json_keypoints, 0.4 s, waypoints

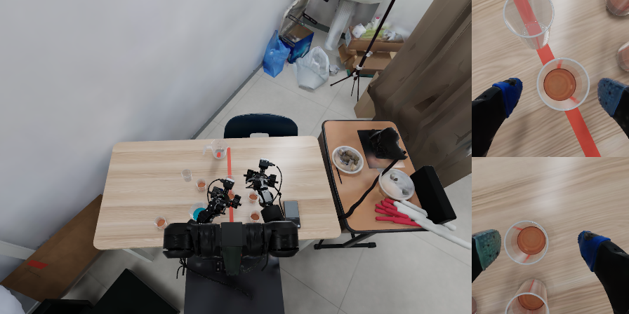R 390 -159 104, 56 -15 -82, -25 -97 1, 70. L 309 3 78, 58 -27 -77, -42 -91 0, 70. Camera -171 5 1276, 50 -3 -87, -3 -100 2
{"right": {"points": [322.9, -141.2, 201.5, 401.1, -115.4, 103.4, 378.8, -202.5, 103.9]}, "left": {"points": [239.7, 34.7, 170.8, 290.2, -38.1, 78.3, 327.6, 43.2, 78.0]}}

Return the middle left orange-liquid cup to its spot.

{"right": {"points": [323.0, -141.6, 201.6, 401.3, -115.6, 103.5, 378.9, -203.1, 104.0]}, "left": {"points": [240.4, 29.8, 140.1, 291.6, -43.3, 48.1, 329.2, 38.3, 48.1]}}
